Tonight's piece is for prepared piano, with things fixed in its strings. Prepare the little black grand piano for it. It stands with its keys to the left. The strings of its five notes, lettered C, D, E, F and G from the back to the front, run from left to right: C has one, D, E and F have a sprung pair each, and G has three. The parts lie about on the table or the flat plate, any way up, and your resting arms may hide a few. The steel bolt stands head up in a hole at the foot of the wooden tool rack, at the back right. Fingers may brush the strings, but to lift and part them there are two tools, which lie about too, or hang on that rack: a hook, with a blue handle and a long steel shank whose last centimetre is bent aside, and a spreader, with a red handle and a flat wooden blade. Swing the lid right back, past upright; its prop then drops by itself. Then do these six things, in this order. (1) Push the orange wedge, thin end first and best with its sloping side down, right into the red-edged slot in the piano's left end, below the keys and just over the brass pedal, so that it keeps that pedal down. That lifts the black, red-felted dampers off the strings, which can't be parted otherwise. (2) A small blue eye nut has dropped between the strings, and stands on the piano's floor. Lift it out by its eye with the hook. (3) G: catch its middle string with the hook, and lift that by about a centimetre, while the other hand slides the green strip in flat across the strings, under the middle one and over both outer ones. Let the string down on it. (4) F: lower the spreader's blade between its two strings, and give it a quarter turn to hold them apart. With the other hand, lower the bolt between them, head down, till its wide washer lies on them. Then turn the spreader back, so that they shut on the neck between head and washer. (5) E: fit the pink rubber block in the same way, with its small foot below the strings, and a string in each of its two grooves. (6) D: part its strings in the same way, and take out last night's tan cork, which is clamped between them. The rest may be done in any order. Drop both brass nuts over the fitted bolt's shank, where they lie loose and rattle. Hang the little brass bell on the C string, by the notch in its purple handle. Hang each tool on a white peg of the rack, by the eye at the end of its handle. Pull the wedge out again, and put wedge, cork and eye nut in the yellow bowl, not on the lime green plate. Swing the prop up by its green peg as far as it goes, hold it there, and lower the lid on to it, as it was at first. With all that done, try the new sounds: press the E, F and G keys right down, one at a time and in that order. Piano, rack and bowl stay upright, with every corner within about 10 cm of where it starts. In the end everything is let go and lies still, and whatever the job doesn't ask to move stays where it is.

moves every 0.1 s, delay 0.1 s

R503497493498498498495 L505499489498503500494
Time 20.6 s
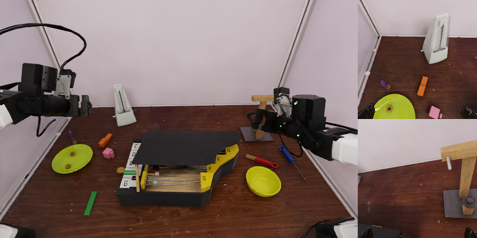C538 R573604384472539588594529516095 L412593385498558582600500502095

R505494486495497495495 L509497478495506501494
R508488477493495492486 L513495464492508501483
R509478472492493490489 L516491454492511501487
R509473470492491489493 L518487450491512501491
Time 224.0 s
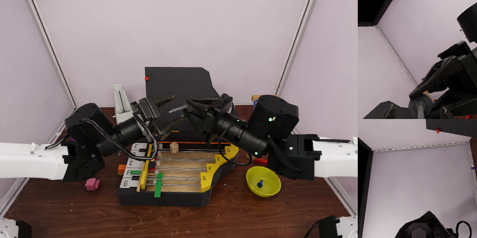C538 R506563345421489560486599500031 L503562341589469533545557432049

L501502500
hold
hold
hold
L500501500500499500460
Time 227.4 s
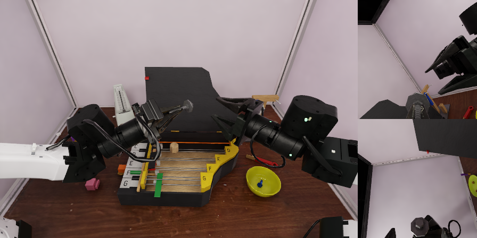C538 R526569350427501568489599487048 L503563341589470534545558432006

R527520521478504499500
R524513516482503500500
R526515516481504500500
R527517514479504501500
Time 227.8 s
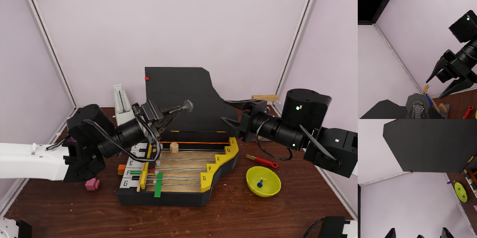C538 R534577357432518571492595469048 L503563341589470534545558432006

R524512512482504501500
R527515514481506501500
R527520513479505500500
R522517511482504500500
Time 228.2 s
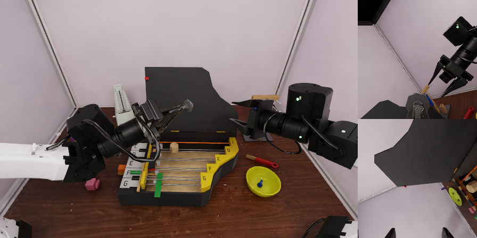C538 R543581363437530572490589455048 L503562341589469534545558432006

R526521513480506500500
R526524511478506500500
R521518508482504501500
R526521510480506500505
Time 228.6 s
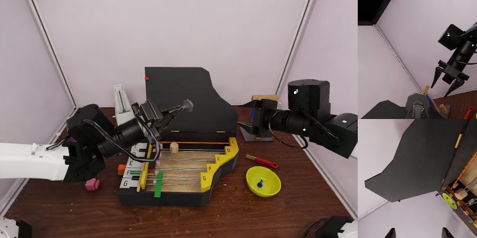C538 R550587367442542570489581443048 L503562341589469534546558432006

R527524508479506500505
R523518506482505501500
R527521507480506500500
R527524505479506500500
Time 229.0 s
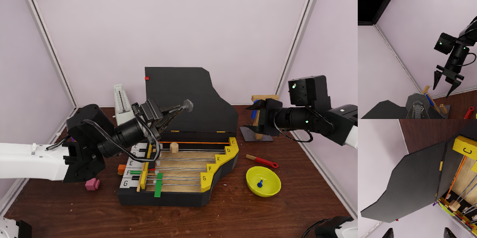C538 R558595371448556565486570430052 L503562341589469534545558432006

R522518504482505501500
R526523504480507500500
R527525501479507500500
R523518501483506500500
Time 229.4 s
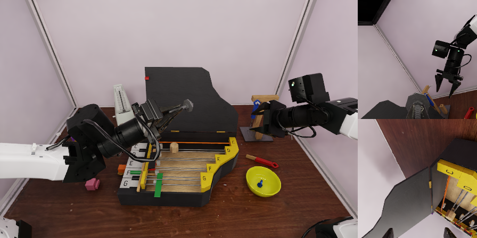C538 R564601374453566559483559421052 L503562341589469534546558432006

R528523502481507500500
R528525499480506499500
R524519499483505500500
R528524498481506499500
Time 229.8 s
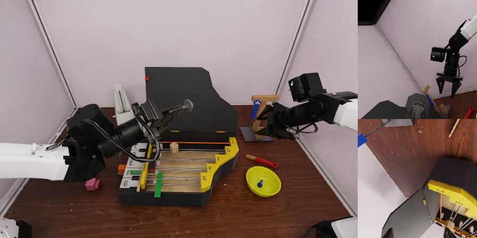C538 R573608377459576551477546414052 L503562341589469534546558432006

R528526495479506500500
R523520495482505500500
R527524494481507500500
R527526491480507499500
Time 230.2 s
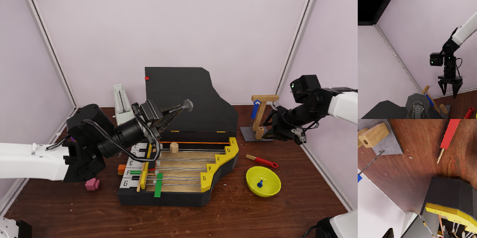C538 R580617377464585539473531409052 L503562341589469534546558432006

R525521492482506499500
R529526489481507499500
R529528484480507499500
R528525483481507499500
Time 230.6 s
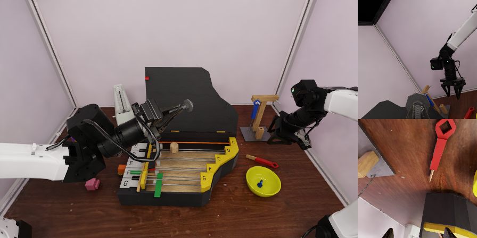C538 R587624377467590529469519407052 L503562341589469534546558432006

R524526483483507499500
R519524483485506499500
R515522484488505499500
R514522482488505499500
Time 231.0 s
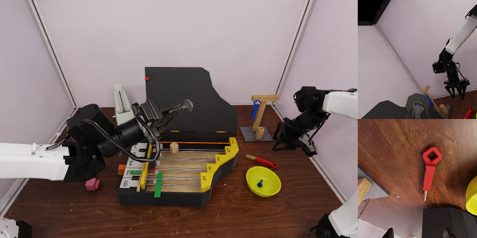C538 R592631376469593521464509407052 L503562341589469534546558432006

R512522481488504499500
R510518483489504499500
R507516486491503500500
R504515488492503500500
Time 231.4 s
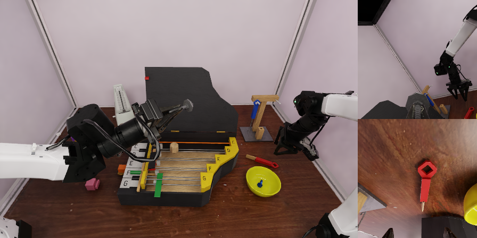C538 R594634374470594517464505407052 L503562341589469534546558432006

R502516488493503500500
R502516489494503500500
R501516490494503500500
R502513491494503500500
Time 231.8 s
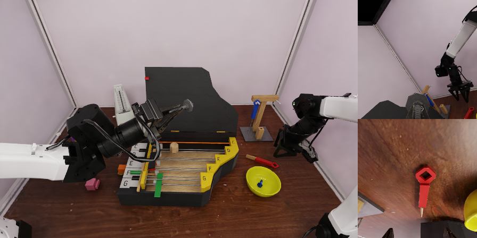C538 R594637374471594516464505407052 L503562341589469534546558432006

R502510491494503500500
R502508490494503501500
R501507489493503501500
R501507488493503501500
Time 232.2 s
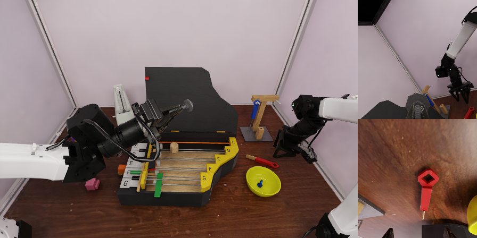C538 R594638375471594517464505407052 L503562341589469534546558432007

R501507488493503501500
R501506488493503501500
R501506488493503501500
R501506488493503501500
R501506488493503501500
R501506488493503501500
R501506488494503501500
R501504490495503501500
R501503492496502500500
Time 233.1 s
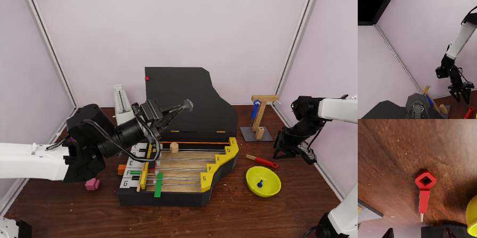C538 R594639373471595514463502407052 L503562341589469534546558432007

R501500495
R501500496
R502500497
R502500497
R502500497
R502500497
R502500497
R502500497
R502500498
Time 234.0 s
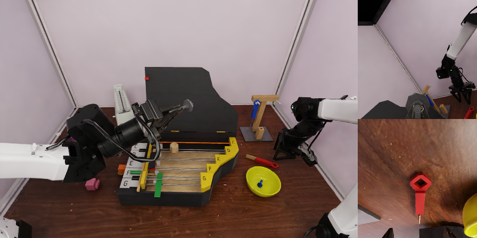C538 R594640372471595513462501408052 L503562341589469534546558432007

hold
hold
hold
hold
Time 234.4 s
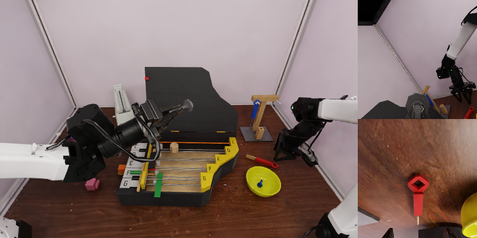C538 R594640372471595512462500408052 L503562341589469534546558432007

R498505501
R497511502
R495520502
R495525503
R494524505501500499500
R494517508
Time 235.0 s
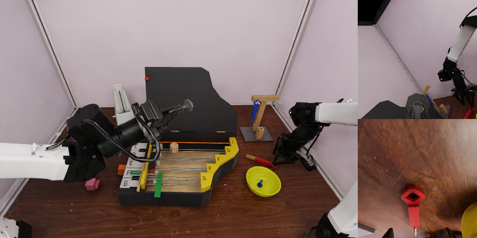C538 R594646370471595509460497408052 L503562341589469534546558432007

R494513509504499499500
R495511508504499499500
R495511506503499499500
R494511505
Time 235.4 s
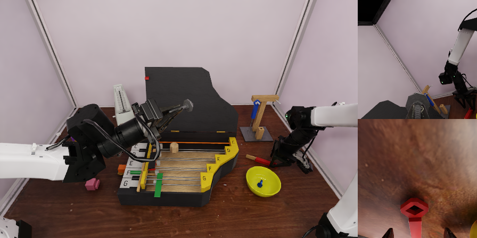C538 R593650372472595510460498408052 L503562341589469534546558432007

R495509505
R495509504
R495509504
R495508504
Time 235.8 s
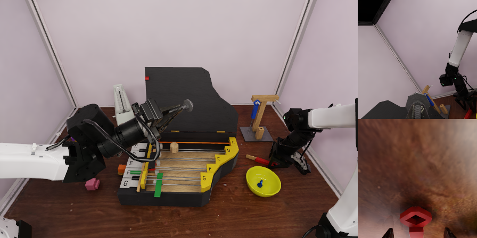C538 R593652372472596510460498408052 L503562341589469534546558432007

R495506503
R496503503
R496502503
R496501502
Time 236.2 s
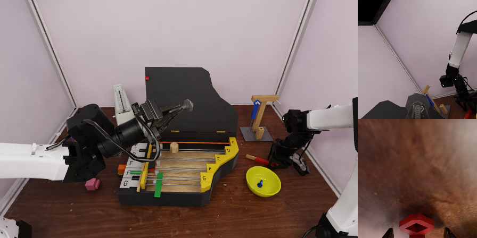C538 R592653372472595511460499408052 L503562341589469534546558432007

R496501502
R496501502
R496501502
R496501502
R496501502
R496501502
R497501502
R498501501
hold
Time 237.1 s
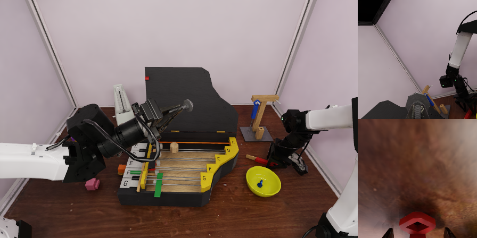C538 R591654373472595512461500408052 L503562341589469534546558432007

hold
hold
R500501500500500500460
R500501499500500500460
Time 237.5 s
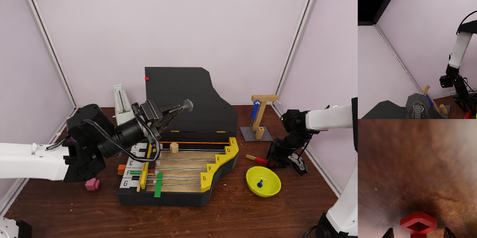C538 R591654373472595512461500408027 L503562341589469534546558432007

R500500500500500500460
R500500499500500500486
R500500499500500500487
R500500499500500500487
